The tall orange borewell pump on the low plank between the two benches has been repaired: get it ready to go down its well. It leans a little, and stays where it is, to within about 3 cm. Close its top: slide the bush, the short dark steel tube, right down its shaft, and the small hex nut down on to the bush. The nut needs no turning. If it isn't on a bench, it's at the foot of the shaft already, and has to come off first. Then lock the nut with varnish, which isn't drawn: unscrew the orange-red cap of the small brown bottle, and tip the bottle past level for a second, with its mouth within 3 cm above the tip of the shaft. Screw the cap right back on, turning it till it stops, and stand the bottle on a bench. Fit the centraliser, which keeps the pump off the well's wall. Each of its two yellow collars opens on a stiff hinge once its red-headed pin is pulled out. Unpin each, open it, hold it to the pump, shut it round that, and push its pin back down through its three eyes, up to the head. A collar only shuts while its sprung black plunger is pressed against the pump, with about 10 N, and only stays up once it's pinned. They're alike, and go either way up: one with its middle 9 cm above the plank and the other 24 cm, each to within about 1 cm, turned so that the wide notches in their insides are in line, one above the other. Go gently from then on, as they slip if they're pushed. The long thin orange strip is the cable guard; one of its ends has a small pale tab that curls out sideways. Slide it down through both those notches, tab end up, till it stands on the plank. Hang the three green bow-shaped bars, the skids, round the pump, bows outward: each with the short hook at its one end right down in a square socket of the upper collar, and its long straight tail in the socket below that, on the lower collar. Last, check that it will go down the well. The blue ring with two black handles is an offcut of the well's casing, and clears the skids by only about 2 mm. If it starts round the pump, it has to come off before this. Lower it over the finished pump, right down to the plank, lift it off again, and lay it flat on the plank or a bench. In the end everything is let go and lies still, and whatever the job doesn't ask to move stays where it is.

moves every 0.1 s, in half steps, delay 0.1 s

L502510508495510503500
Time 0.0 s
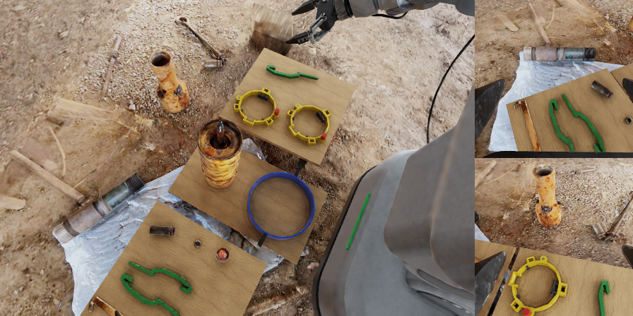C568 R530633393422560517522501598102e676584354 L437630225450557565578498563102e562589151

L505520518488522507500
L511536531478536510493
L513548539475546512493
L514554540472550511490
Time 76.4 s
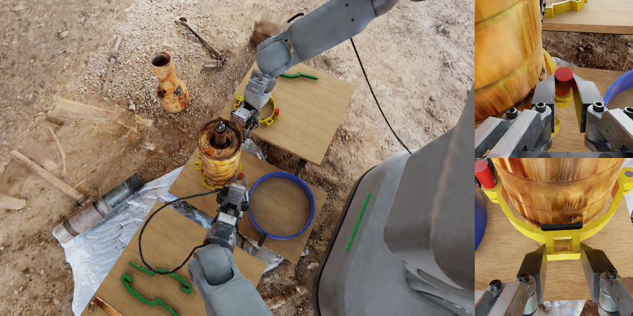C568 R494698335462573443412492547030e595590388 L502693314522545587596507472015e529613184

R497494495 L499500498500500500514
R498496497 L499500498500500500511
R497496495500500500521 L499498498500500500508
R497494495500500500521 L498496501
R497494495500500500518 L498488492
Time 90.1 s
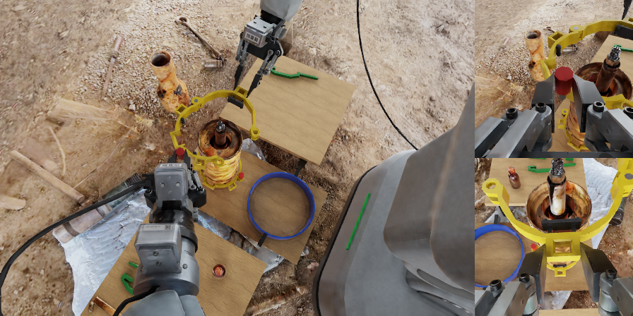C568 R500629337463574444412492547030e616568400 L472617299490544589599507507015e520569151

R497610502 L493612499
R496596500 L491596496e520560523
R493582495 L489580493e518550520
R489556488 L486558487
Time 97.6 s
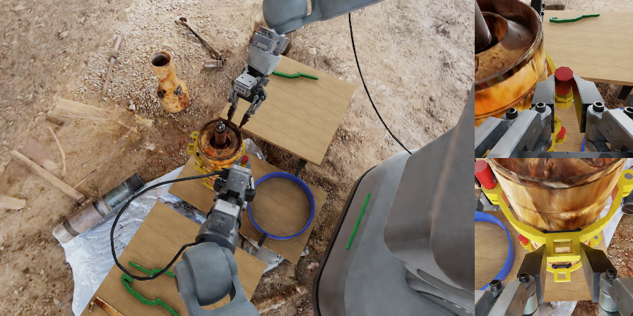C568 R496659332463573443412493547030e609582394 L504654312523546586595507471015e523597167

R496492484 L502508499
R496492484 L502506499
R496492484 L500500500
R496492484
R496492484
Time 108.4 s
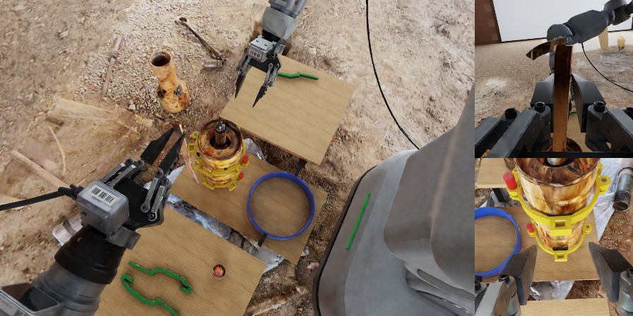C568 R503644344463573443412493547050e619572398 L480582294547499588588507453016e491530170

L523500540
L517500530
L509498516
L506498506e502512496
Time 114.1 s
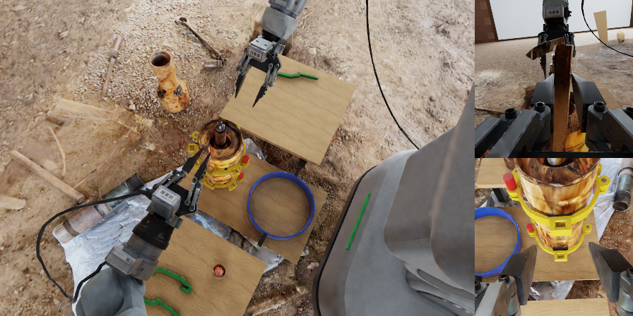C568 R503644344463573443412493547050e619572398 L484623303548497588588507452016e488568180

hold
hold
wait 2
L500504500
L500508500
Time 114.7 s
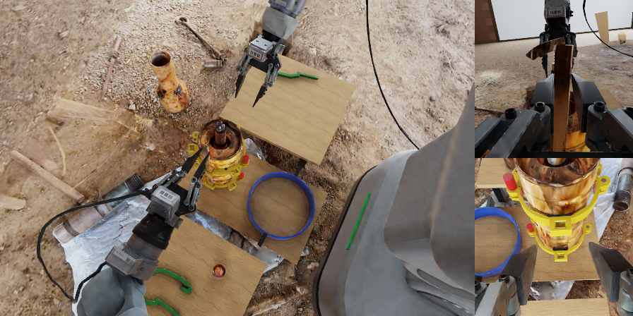C568 R503644344463573443412493547050e619572398 L483623303548497588588507453016e488570180

L500512500
L498512501e514528497
L498510501e519532494
L497510502
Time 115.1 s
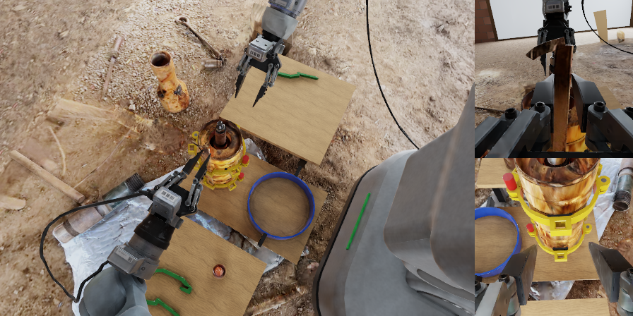C568 R503644344463573443412493547050e619572398 L483626303548497588588507452016e489572180

L498512501
L498510501
L497510499e515526498
L498512501e520532498
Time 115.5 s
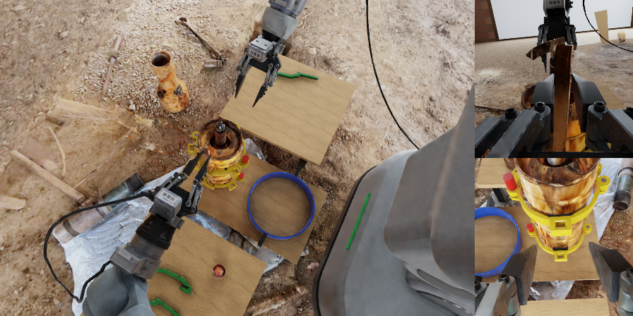C568 R503644344463573443412493547050e619572398 L483628303548497588588507452016e491576181

L497508502
L498504501
L497504499
Le511514499
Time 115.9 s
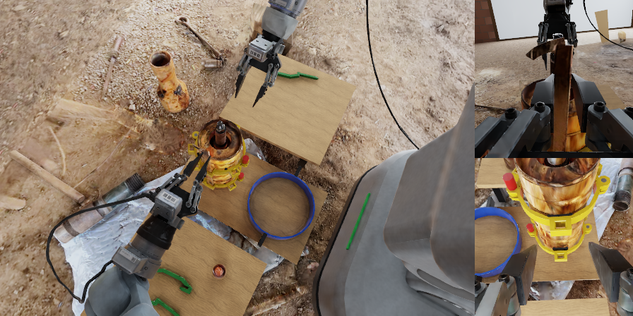C568 R503644344463573443412493547050e619572398 L483629303548497588588507453016e493580180

Le510512497
hold
hold
hold
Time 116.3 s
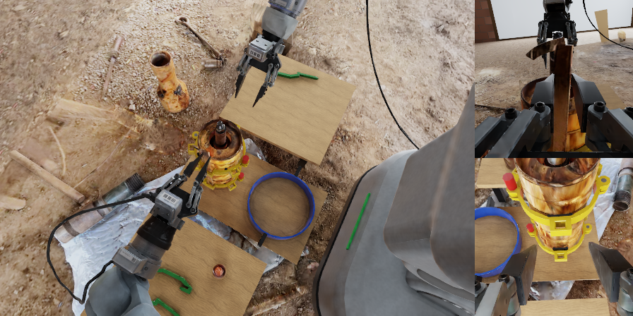C568 R503644344463573443412493547050e619572398 L483630303548497588588507453016e494581181

L499510503
L499520503
L499538503
L497550502e517546522
L497558502e522554527
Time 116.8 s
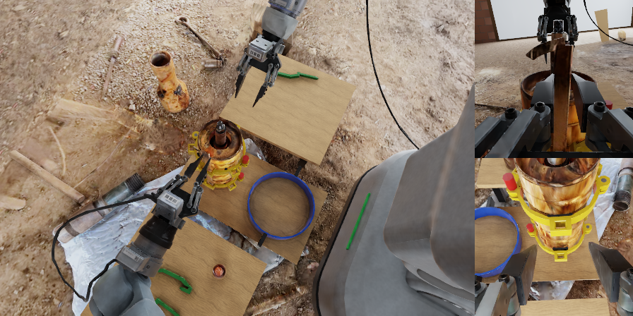C568 R503644344463573443412493547050e619572398 L483635304548497588587508452016e494584183

L491556500
L491554500
L492550502
L494536501e517534522
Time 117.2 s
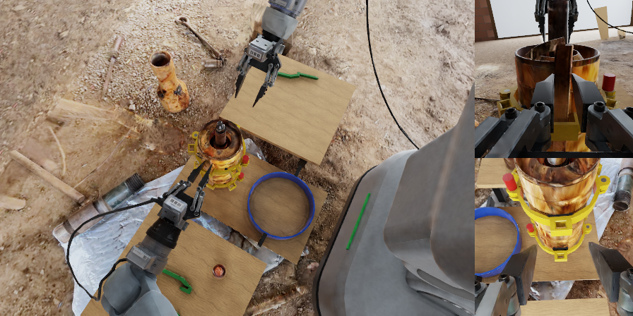C568 R503644344463573443412493547050e619572398 L482645305548496588588508452016e497593189

L496526500e520530514
L501526493496498498521
L505526488495500499521
L504518491495500499517
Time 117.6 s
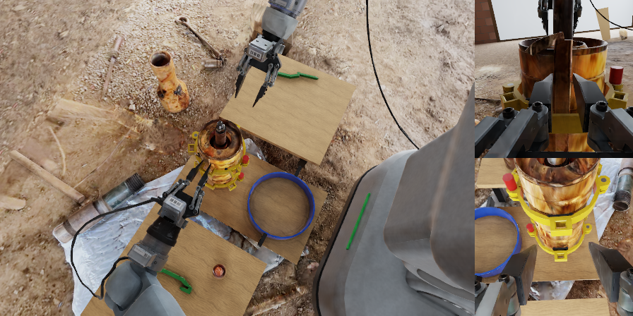C568 R503644344463573443412493547050e619572398 L481648305547496588588508453025e499597192

L499502498498500501505
hold
hold
hold
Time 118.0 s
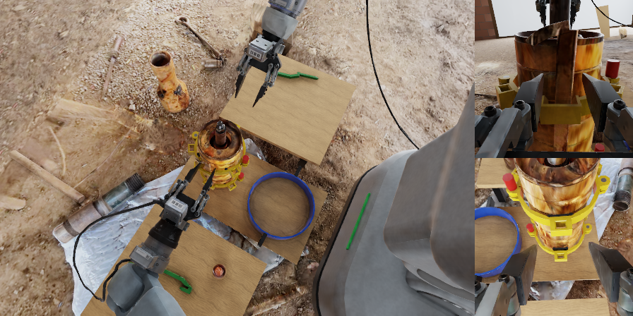C568 R503644344463573443412493547050e619572398 L482650305547497588588507453036e500597192

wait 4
L492502486
L485502469
L464506437481500511500
L451510415464500521500
L451508415464506534500e492434433
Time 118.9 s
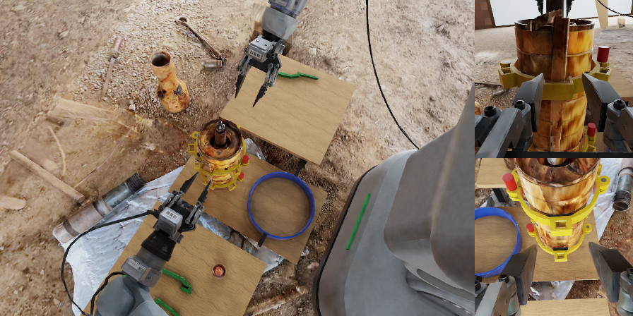C568 R503644344463573443412493547050e619572398 L477652295548508588587507452036e499593187

L471514433469518543500e494450457
L477516451476522546500
L477520456479524549500
L485526458483528547500
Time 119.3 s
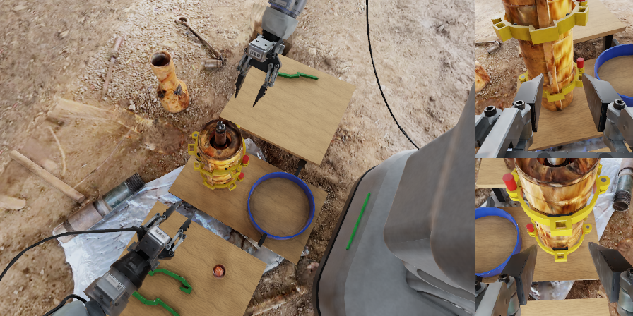C568 R503644344463573443412493547050e619572398 L470657280549543576576521439036e497581177

L488528459483530547500
L486530460484530548500
L487528461486530547500
L492528461483530547500
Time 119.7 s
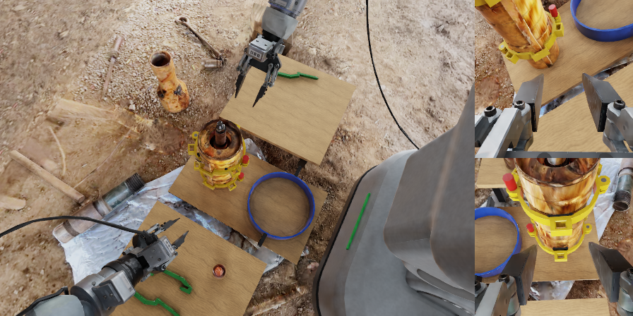C568 R503644344463573443412493547050e619572398 L466665270543570557550534421036e496575173

L492528461483530547500e519490473
L491526464486530547500e521492472
L493530463485528546500
L494530462483528547496
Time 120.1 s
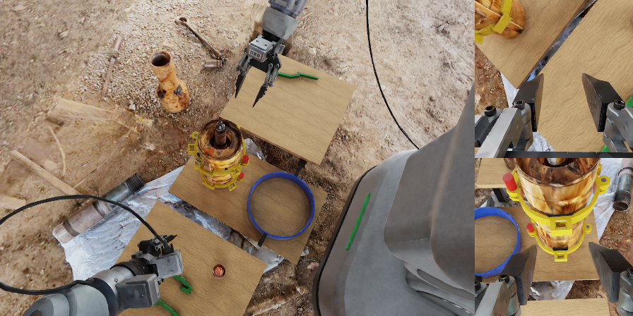C568 R503644344463573443412493547050e619572398 L462672260524589539518535408036e499572168

L495530464483530547500
L501532461482530545500
L501534461484530544500
L501536461484530544500
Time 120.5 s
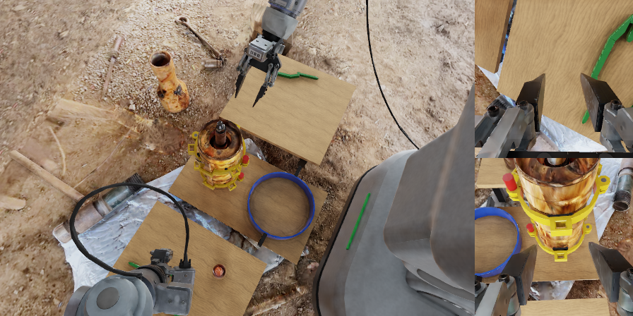C568 R503644344463573443412493547050e619572398 L457679251495597523487523403033e503569163

L501540458482530545500
L500554468484524537500
L496566477488520528500
L495558491494510513500
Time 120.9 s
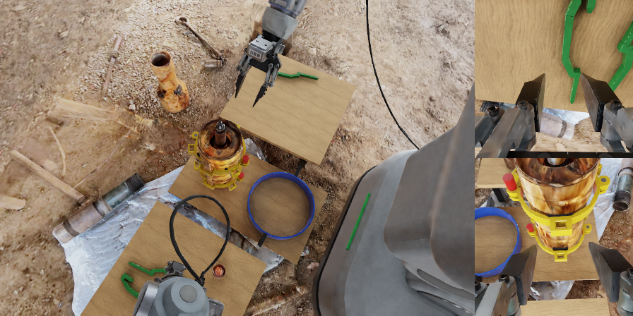C568 R503644344463573443412493547050e619572398 L454687244468593516464503407033e506569160

L497546495
L492522502
L497508499
hold
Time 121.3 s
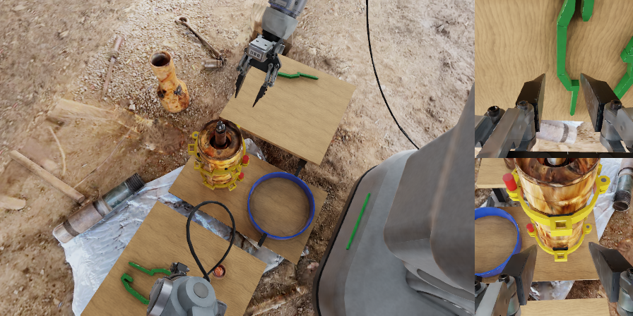C568 R503644344463573443412493547050e619572398 L453694243466593514461500408033e505573162

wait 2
L497508502
L495514503
L491524505
L488530507
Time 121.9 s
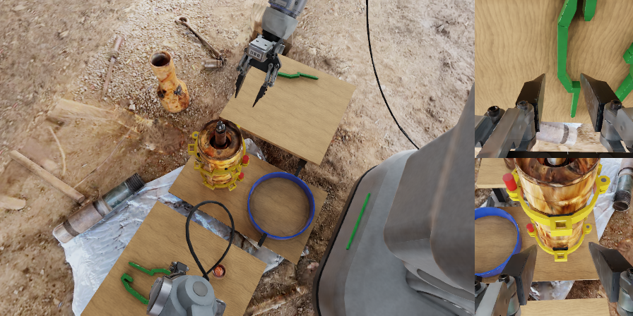C568 R503644344463573443412493547050e619572398 L452696243465593514461500408033e505575163

L487530505
L486528503
L488522502
L492516502
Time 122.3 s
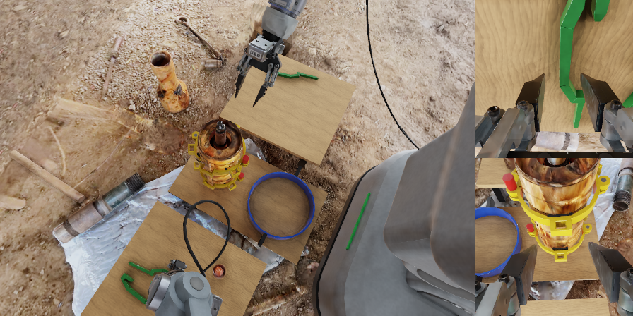C568 R503644344463573443412493547050e619572398 L450702245466593515462500408033e504578166

L496508500500500500468
L498502501500500500468
L498500501500500500480
L498500501500500500492
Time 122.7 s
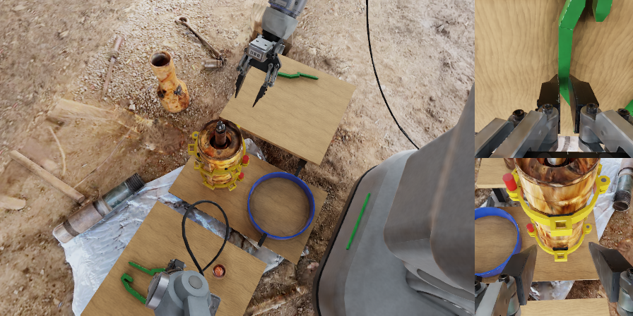C568 R503644344463573443412493547050e619572398 L449703245466593514462500408009e504579167

L500500500500500500492
L500500500500500500492
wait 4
L500472500
L500446500
L494414522510488490492
L496398546519478477492
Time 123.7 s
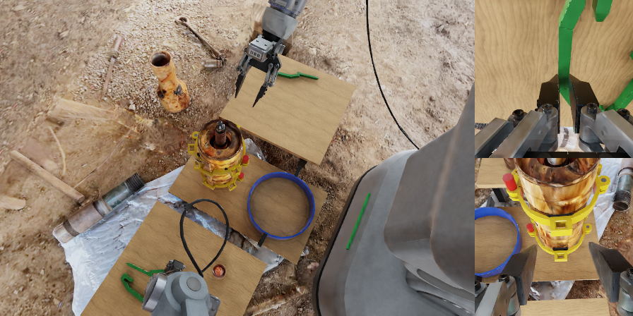C568 R503644344463573443412493547050e619572398 L450697245468594514464502407009e504576165

L487410565525470472492
L486440572530464467492
L488462571529462463492
L488470567528460464492
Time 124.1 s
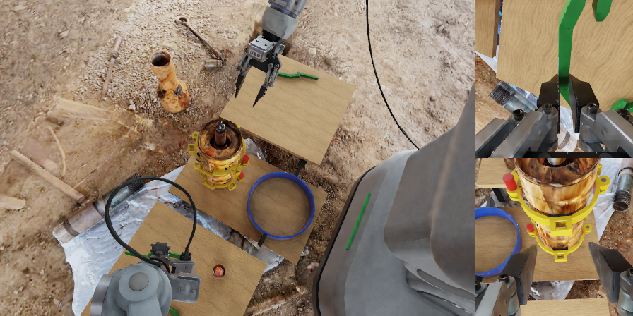C568 R503644344463573443412493547050e619572398 L451682258487595528489526404009e502574166

L485472566528460464492
L488474567528460461492
L487476565528460461492
L487476565528460461492
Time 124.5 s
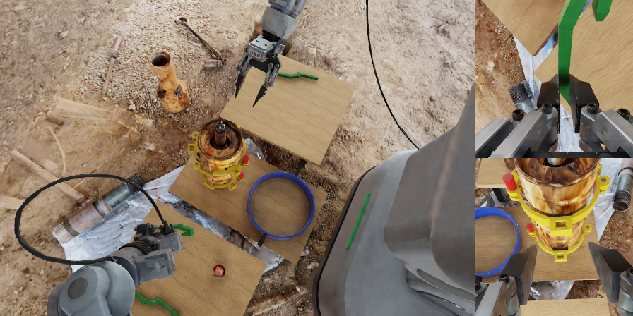C568 R503644344463573443412493547050e619572398 L451676273504588546527544414009e500579171

L488478564528460461492e505540525
L490480563528460461492e511542524
L494482563528460461492
L494480563527460459492
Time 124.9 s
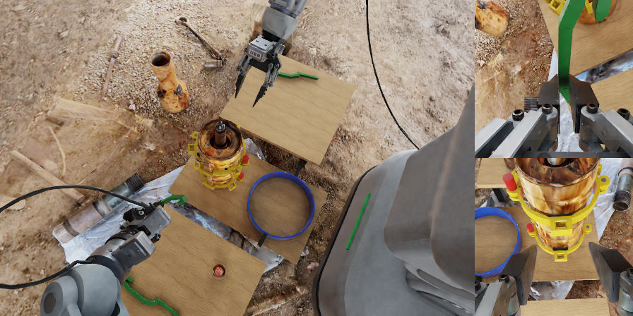C568 R503644344463573443412493547050e619572398 L450670288512573567563547438009e500586176

L496478566527460459492
L496480566528460461492
L498480565530460460492
L498482565529462458492
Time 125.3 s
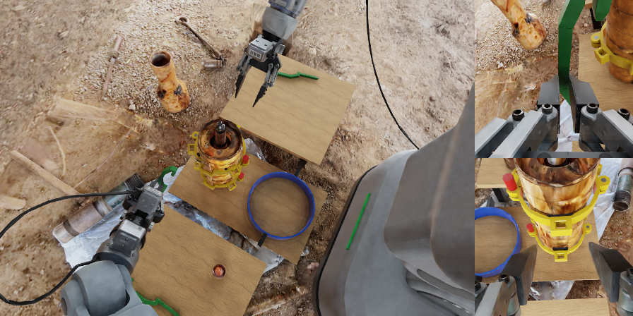C568 R503644344463573443412493547050e619572398 L449665303509553584589534469009e504594180

L505482566529462458492
L514482568530460460492e556560521
L544498549519474473492e559548506
L567506529512486484492
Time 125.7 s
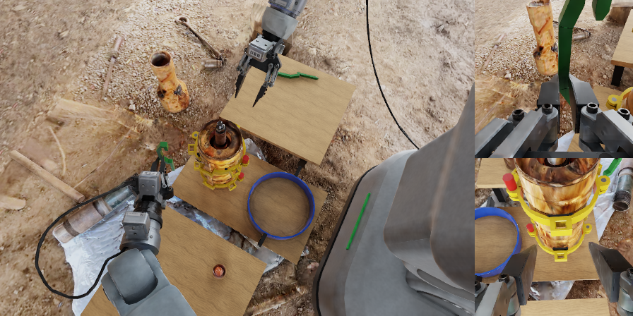C568 R503644344463573443412493547050e619572398 L451661316497534594599510500009e511603184

L554504510505494493492
L542504506
L518500503
L506500499
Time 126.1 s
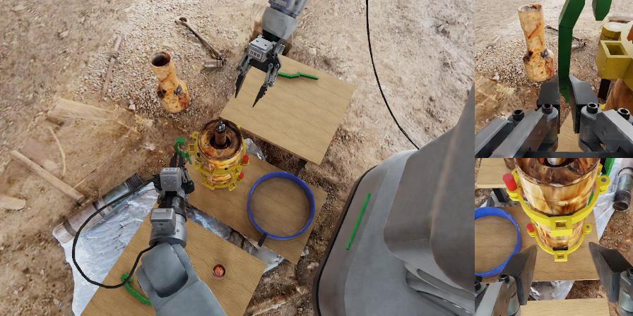C568 R503644344463573443412493547050e619572398 L460662319494531595600505504009e518606182

hold
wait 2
L503504498
L506504499
L511506499
